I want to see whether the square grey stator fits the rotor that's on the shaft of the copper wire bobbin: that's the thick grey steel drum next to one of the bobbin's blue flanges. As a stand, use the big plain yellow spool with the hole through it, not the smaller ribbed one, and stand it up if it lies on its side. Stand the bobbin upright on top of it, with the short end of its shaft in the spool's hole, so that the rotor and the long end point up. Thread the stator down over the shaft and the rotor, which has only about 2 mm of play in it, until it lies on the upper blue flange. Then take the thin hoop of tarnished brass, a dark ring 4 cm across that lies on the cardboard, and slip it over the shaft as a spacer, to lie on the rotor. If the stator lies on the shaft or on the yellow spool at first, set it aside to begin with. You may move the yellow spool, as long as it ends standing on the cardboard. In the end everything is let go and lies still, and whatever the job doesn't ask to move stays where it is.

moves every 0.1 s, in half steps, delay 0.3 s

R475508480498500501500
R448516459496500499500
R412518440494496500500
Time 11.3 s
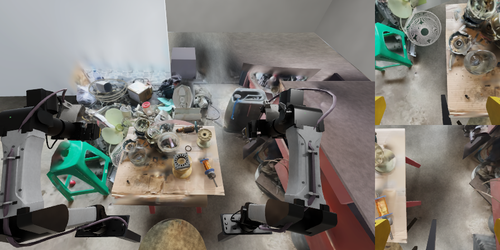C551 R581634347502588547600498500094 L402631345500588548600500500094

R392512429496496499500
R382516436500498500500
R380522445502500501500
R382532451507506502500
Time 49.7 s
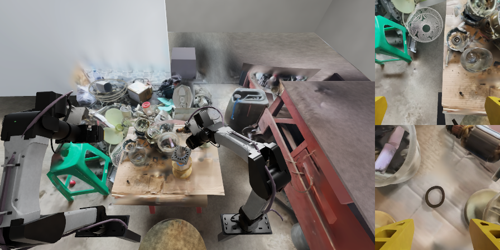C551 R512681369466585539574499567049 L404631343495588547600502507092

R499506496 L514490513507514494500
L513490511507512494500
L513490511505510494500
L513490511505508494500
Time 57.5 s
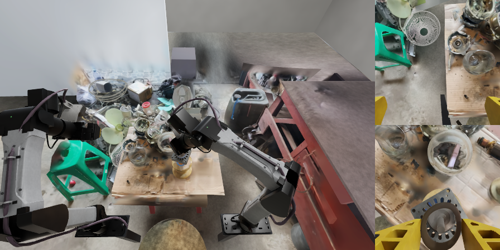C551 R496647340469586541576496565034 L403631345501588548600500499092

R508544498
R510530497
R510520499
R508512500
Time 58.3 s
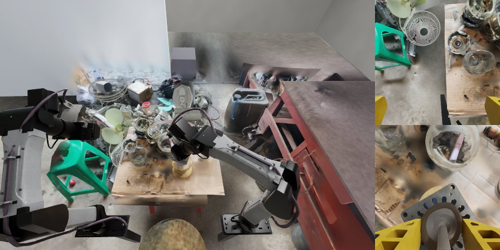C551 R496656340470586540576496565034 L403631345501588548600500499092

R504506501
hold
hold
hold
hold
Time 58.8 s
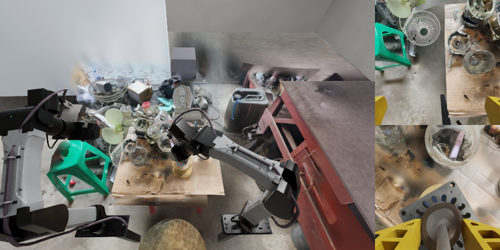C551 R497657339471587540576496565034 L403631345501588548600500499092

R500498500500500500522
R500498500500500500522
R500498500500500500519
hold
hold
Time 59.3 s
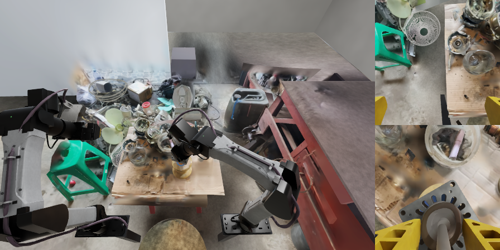C551 R497657339471587540576496565054 L403631345501588548600500499092

hold
R503458489504500505500
R506418477505502511500
R511390472507500510500
R509376472508500512500
R510396476505502509500
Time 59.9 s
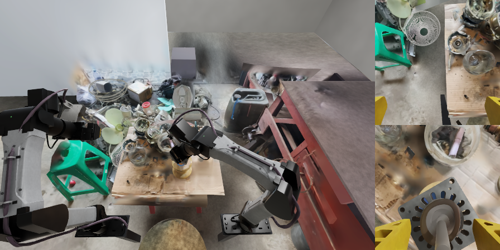C551 R499655338472588538576495565055 L403631345501588548600500499092

R510416483504502505500
R504452491500502500500
R498478494499502498500
R493498498
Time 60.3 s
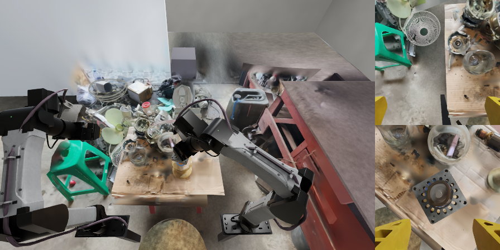C551 R503638333470586540576496565055 L403631345501588548600500499092

R490502501
R488500501
R488500501
R488500501
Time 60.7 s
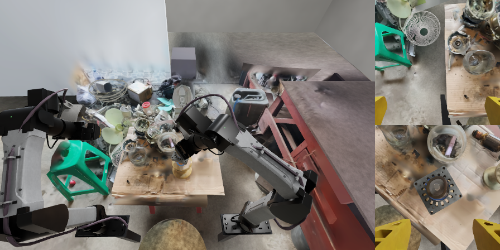C551 R504635332470586540576496565055 L403631345501588548600500499092

R488500501
R490500503
R494500502
hold
hold
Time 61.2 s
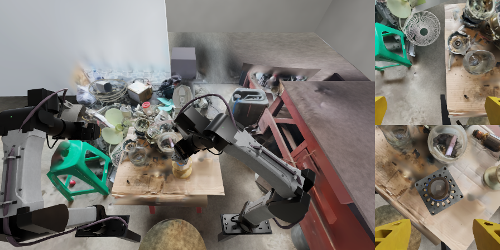C551 R503636332471587540576496565055 L403631345501588548600500499092

hold
hold
hold
hold
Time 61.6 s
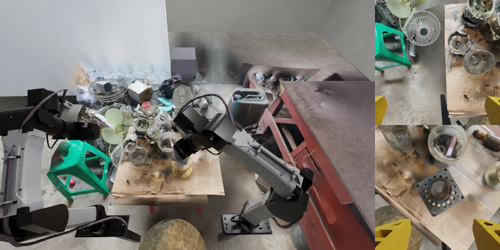C551 R503635332471587540576496565055 L403631345500588548600500499092

hold
hold
hold
hold
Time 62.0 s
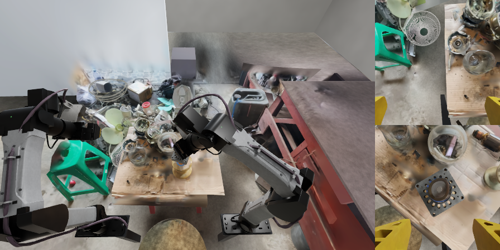C551 R503635332471587540576496565055 L403631345500588548600500499092

hold
hold
hold
hold
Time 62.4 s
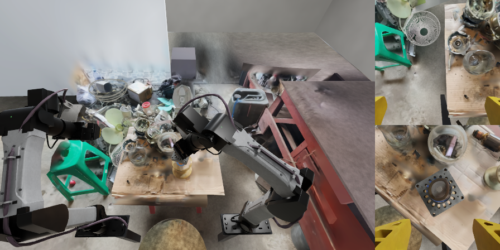C551 R503635332471587540576496565055 L403631345500588548600500499092

hold
hold
hold
hold
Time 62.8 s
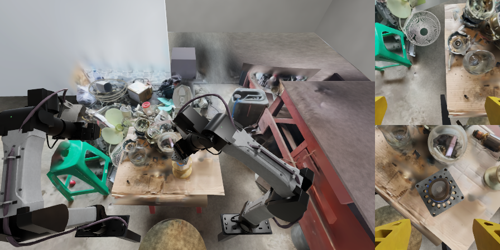C551 R503635332471587540576496565055 L403631345500588548600500499092

done
